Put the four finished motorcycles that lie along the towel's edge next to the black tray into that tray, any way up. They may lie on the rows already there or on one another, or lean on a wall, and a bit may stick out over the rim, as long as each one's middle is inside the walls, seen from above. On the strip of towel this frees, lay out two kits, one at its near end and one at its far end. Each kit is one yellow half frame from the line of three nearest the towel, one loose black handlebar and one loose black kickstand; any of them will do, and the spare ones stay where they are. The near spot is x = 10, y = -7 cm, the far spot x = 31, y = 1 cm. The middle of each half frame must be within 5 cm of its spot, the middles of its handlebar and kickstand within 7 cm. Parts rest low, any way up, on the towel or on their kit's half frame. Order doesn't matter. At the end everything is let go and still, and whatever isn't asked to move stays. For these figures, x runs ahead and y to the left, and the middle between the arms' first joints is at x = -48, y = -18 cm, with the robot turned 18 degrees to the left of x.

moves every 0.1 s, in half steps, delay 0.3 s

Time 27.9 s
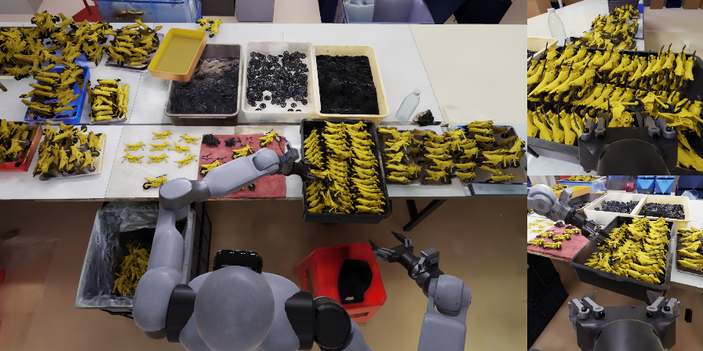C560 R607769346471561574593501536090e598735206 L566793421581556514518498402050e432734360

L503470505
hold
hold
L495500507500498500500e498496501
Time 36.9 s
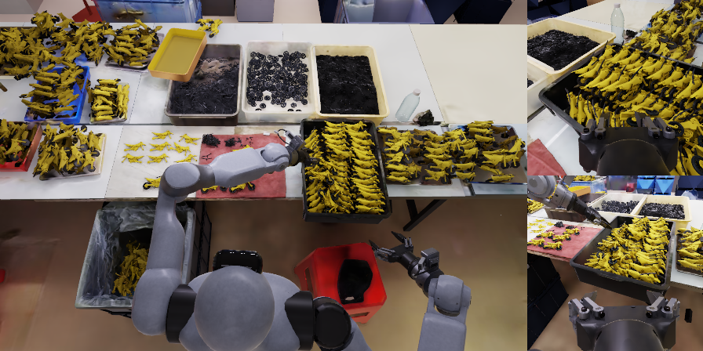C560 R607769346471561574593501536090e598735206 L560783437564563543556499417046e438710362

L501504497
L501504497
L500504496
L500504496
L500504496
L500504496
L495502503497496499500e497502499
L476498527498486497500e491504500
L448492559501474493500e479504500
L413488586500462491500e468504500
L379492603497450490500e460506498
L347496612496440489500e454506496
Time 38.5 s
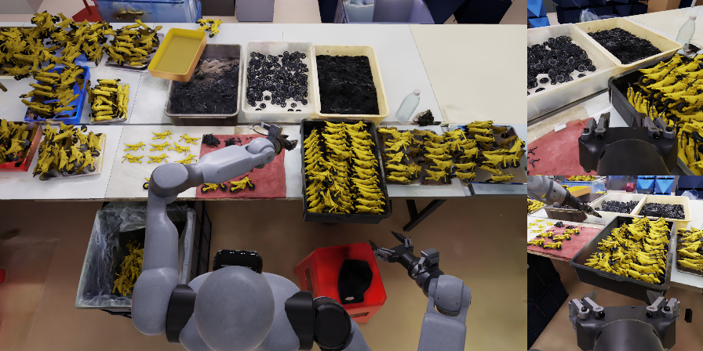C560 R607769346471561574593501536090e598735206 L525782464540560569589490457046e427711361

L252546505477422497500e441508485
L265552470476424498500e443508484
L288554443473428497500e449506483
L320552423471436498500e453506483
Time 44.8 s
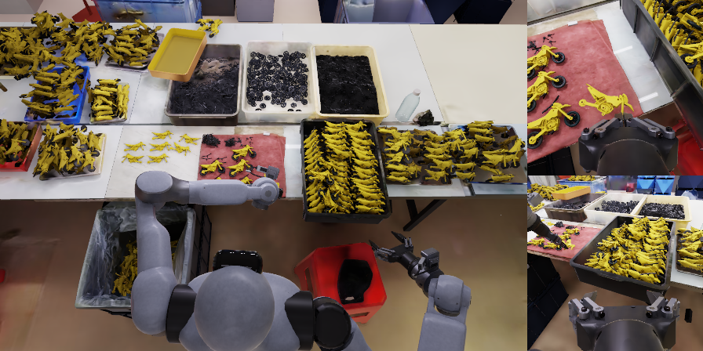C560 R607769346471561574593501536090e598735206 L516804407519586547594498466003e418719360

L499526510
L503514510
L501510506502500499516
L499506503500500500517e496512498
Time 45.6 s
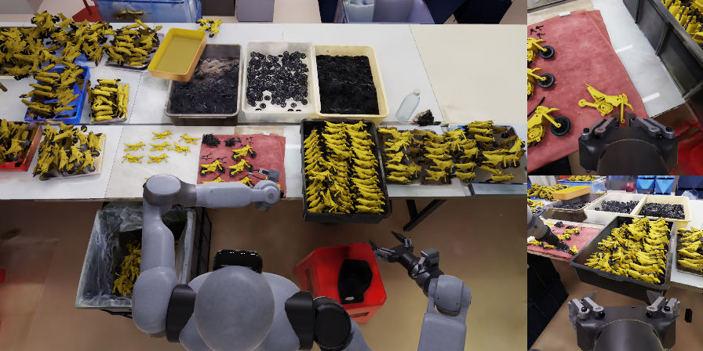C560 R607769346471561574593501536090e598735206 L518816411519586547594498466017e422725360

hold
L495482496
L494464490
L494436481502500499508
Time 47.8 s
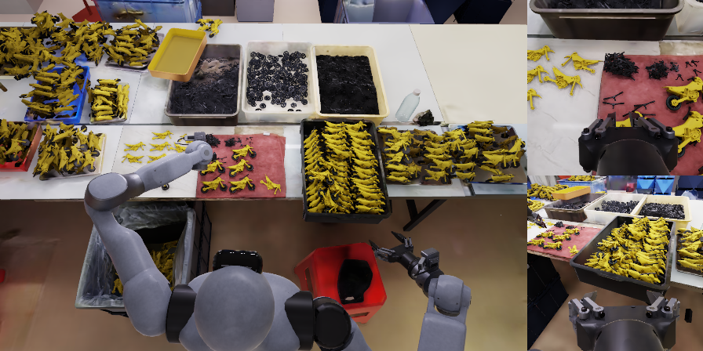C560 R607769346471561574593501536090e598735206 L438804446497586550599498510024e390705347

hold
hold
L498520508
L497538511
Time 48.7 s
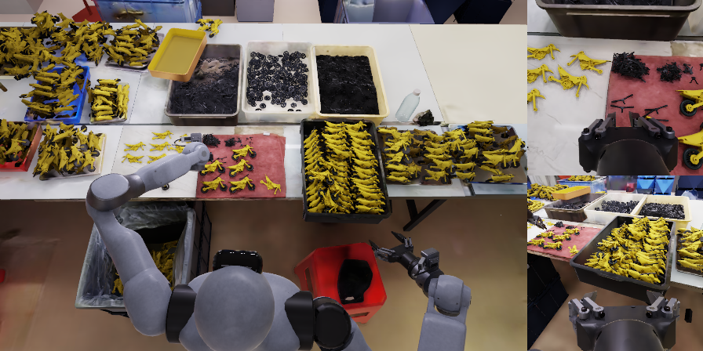C560 R607769346471561574593501536090e598735206 L437810448496586551599498510024e391707347

L498518505
L498512504
L499512498
L500514496
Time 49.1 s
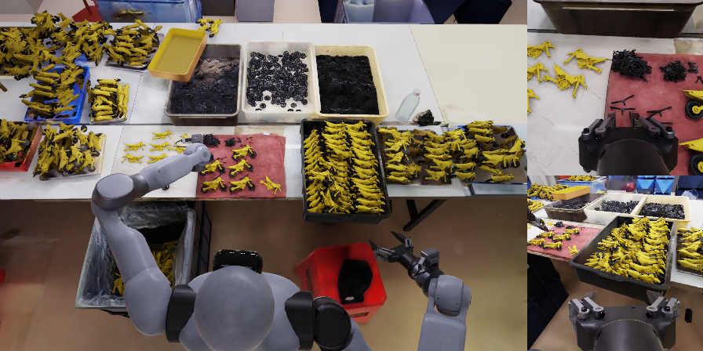C560 R607769346471561574593501536090e598735206 L437814450496586551599498510024e393710349

L501518493e506498503
L502514495e506496503
L502508495
L503508494
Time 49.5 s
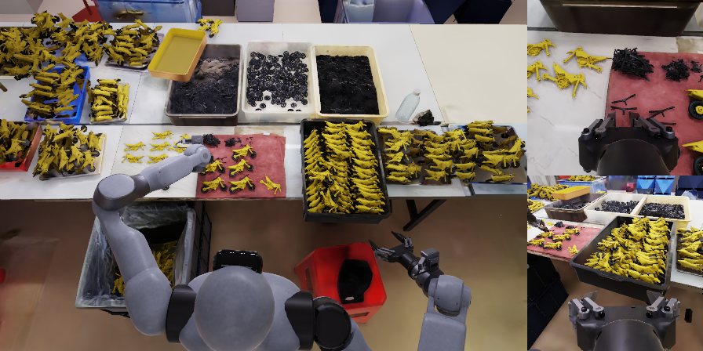C560 R607769346471561574593501536090e598735206 L437816450496586552599498511024e393710349

L503508494
L502508495
L502508495
L502508495
L502508495
L502508495
L502506495
L502506495
L502506495
L502508495
L502508495
L502506495497502499476
L502506495497502499476
L502506495498502501485
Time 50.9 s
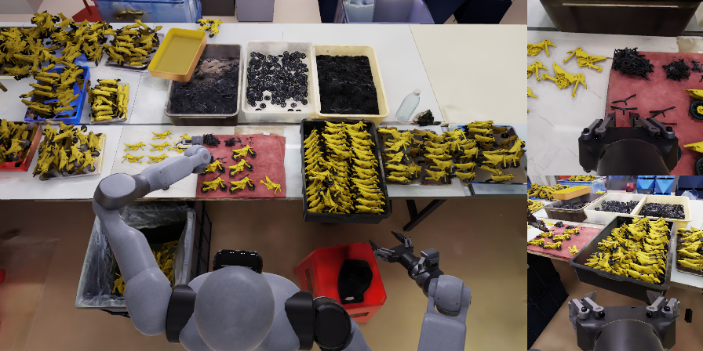C560 R607769346471561574593501536090e598735206 L437816450496585552599498511025e393710349

L501504497
L501504497
L501504497
L502484499
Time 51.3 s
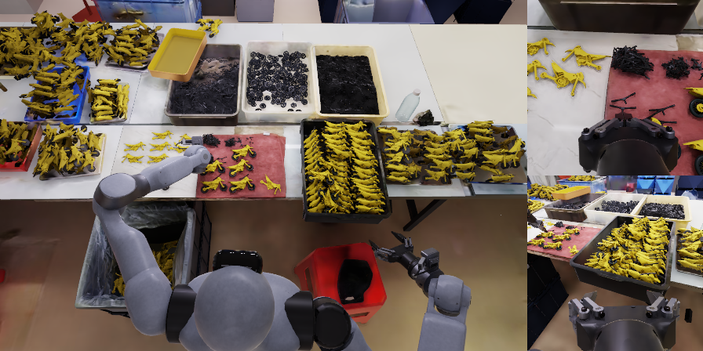C560 R607769346471561574593501536090e598735206 L437817449496586551600498510002e393709349

L503464501
L503432505
L499406510
L501430511
L503466510
L500492504
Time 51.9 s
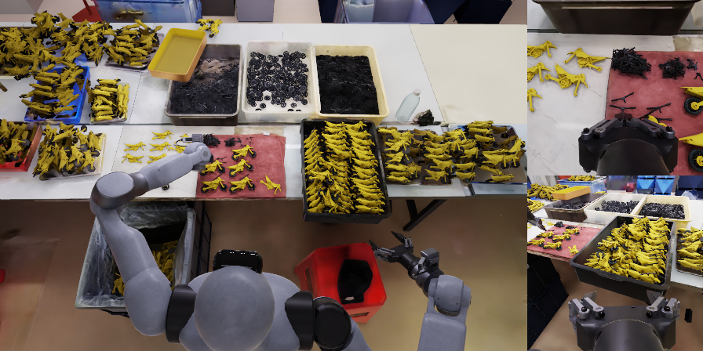C560 R607769346471561574593501536090e598735206 L437808448496587549600500509002e393706348

L500492504
L500492504
L498492505
L498492505
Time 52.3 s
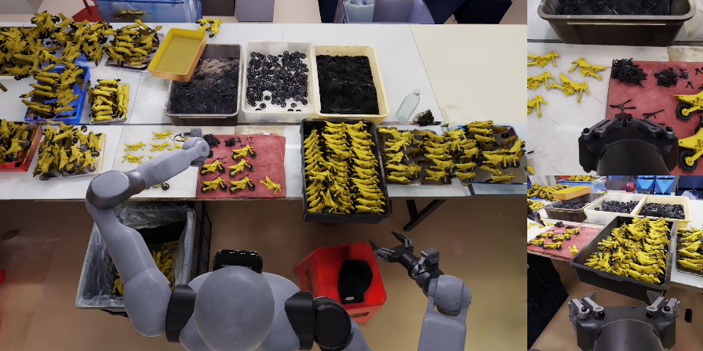C560 R607769346471561574593501536090e598735206 L437804449496586550600499509002e394703349

L498492505
L498492505
L500492504
L499494503
L499494503
L499494503
L499494503
L500494504
L499496503
L501496502
L548496500502512499500e514498508
L668494485503546498500e545498527
L803494443502586499500e586498546
L723496447499562498500e564500532
L718504411497564499500e568502530
L729508381499574503500e579502529
L681508397497552499500e564502523
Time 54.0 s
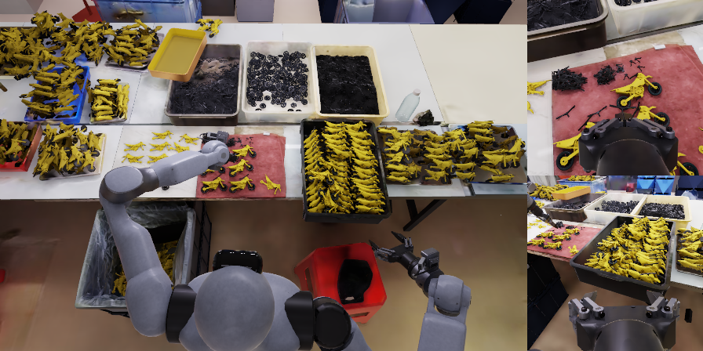C560 R607769346471561574593501536090e598735206 L479802442518586548595497469002e403703354

L590504435498528501500e534502511
L527504478499512503500e511500503
L521504484497508499500
L503502498
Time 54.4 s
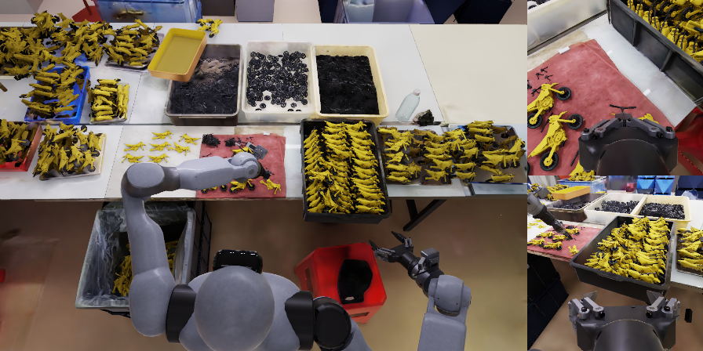C560 R607769346471561574593501536090e598735206 L509803426532586540579498439002e414703358

hold
hold
hold
hold
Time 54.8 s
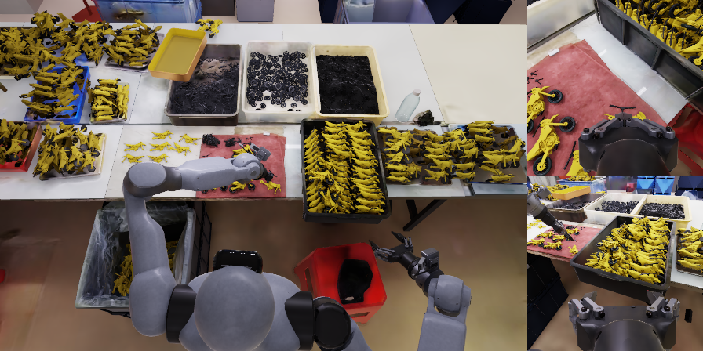C560 R607769346471561574593501536090e598735206 L512803424534586537576498435002e415704358

hold
L507528508
L514556517
L517574518
L509550511e537504509
L502526508e528486505
L501510511
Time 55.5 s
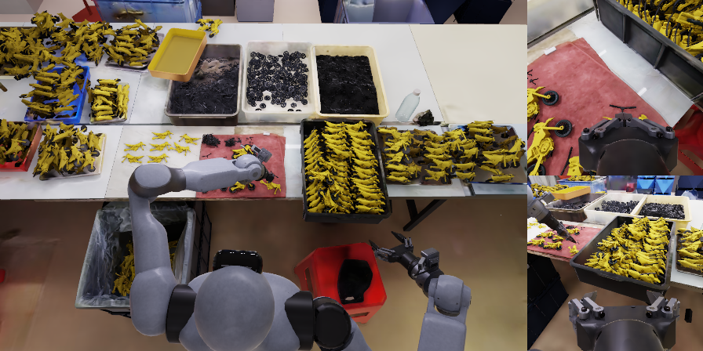C560 R607769346471561574593501536090e598735206 L514812427535586537576498435002e419706359

L499506507503498501518
L501504502501500502518
L500504496500500500515
L501504497500500500505
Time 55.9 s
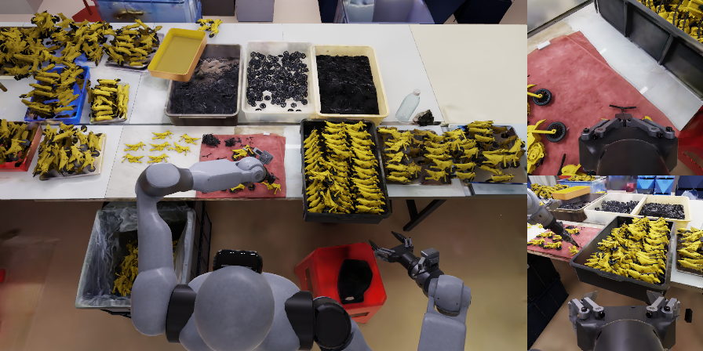C560 R607769346471561574593501536090e598735206 L514815428534586538577498436003e423707360

L501504497
hold
hold
L495484491
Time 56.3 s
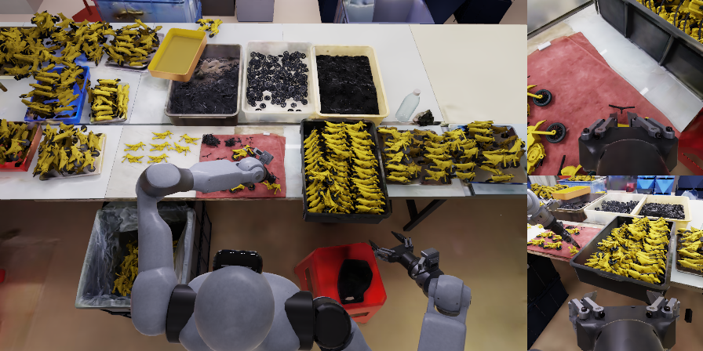C560 R607769346471561574593501536090e598735206 L515816428534586538577498436018e423707360

L490466487
L486438483500500500512
L485420481500500500512e475428484
L495444487502502499508e489444488
L498478497
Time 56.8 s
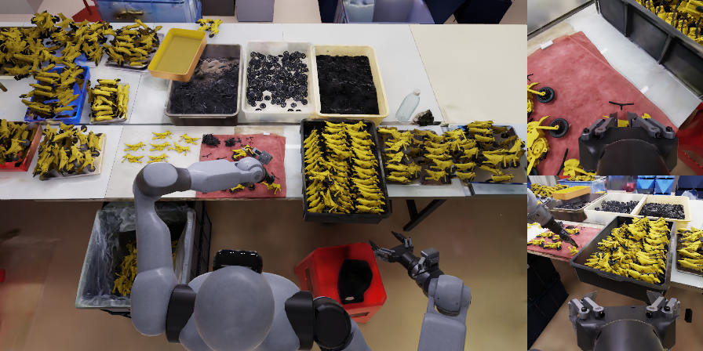C560 R607769346471561574593501536090e598735206 L512811426533587538577498436022e421703360

L495504496
hold
hold
hold
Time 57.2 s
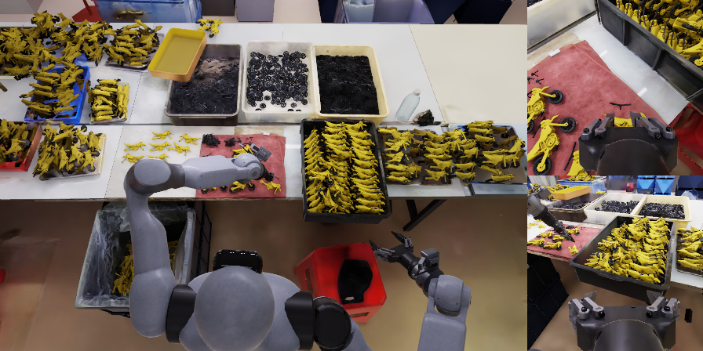C560 R607769346471561574593501536090e598735206 L512803424534586538577498436029e419697358

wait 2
L498500513e500502500
L487502546501494497500e504508502
L472504592504488495500e510518506
L454508625506486494500e514528508
L434508643508484493500e515534510
L415504650509482495500e517536509
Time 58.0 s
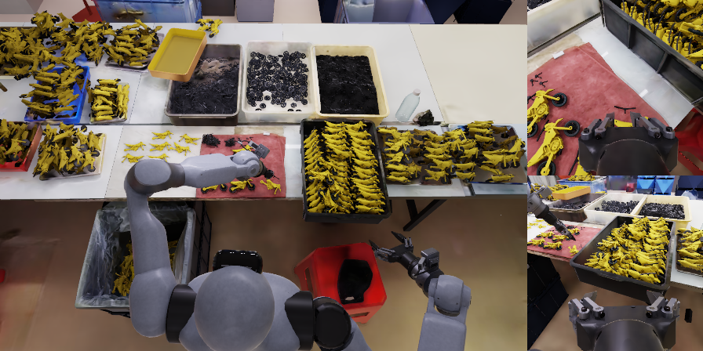C560 R607769346471561574593501536090e598735206 L510803430535585539578497437029e419698358

L409502639510484497500e518536508
L413498618508486498500e517534506
L425498591506488499500e515530505
L451498555504492500500e511520503
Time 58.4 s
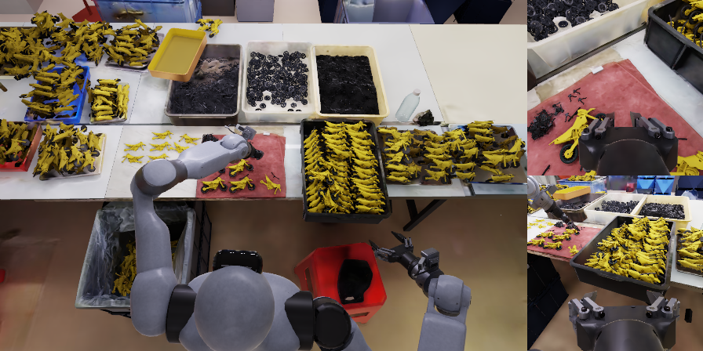C560 R607769346471561574593501536090e598735206 L496804460534581548584497445029e422704360

L480502521e505510502
L498504504
L503504498
L502502499
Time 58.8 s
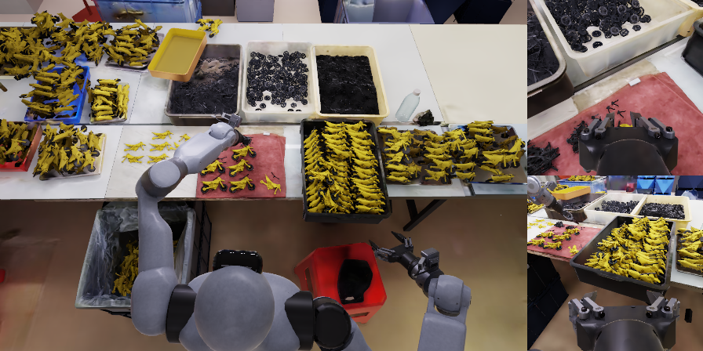C560 R607769346471561574593501536090e598735206 L485803472532579553587498450029e424708361

L502502499
hold
L502504499
L502504499
L503502498
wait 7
L505524509495500503505
L509542516491500505505
L505542518494500506500
L494532522
L493524520
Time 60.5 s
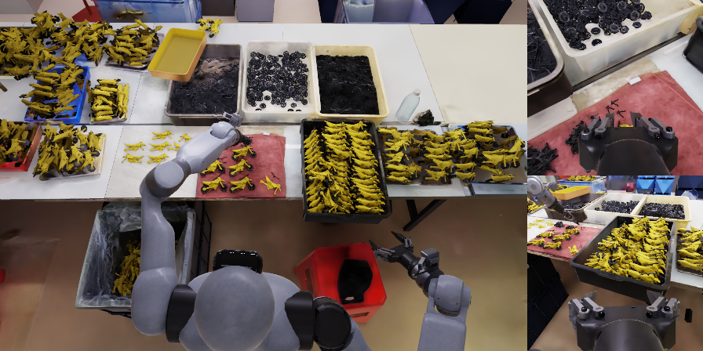C560 R607769346471561574593501536090e598735206 L488807473531581549586497449033e428711361

L496524514
L497520511
L497514511
L496512505
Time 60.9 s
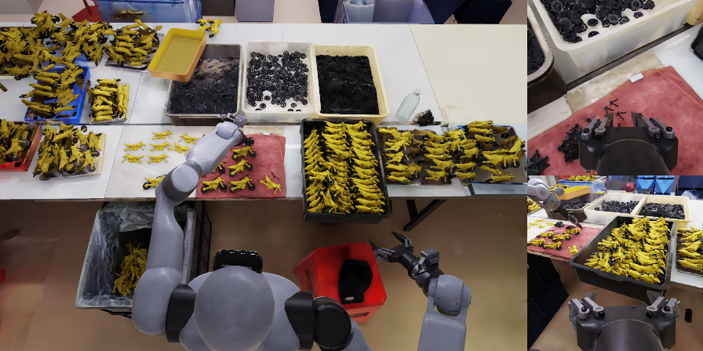C560 R607769346471561574593501536090e598735206 L488813476530582548586498449033e436718362

L493512499
L493514495
L492514493
L493512492
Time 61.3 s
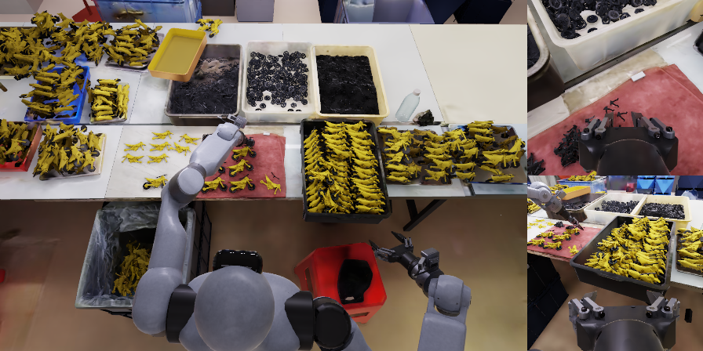C560 R607769346471561574593501536090e598735206 L488816477530582549586498450033e439721362

L494512494
L494512494
L493512495
L494512494
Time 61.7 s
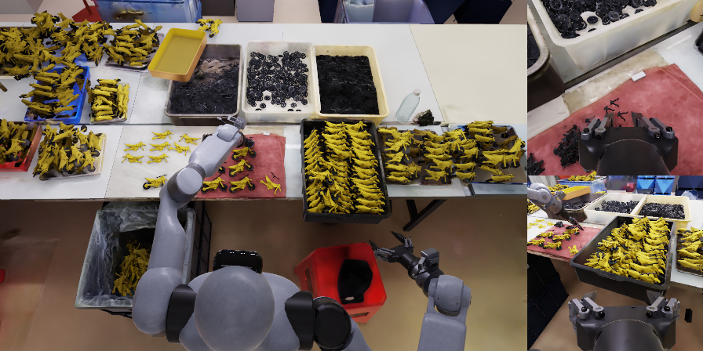C560 R607769346471561574593501536090e598735206 L488816477530581550586499449033e438721362

L494512494
L494512494
L493512495
L493512495
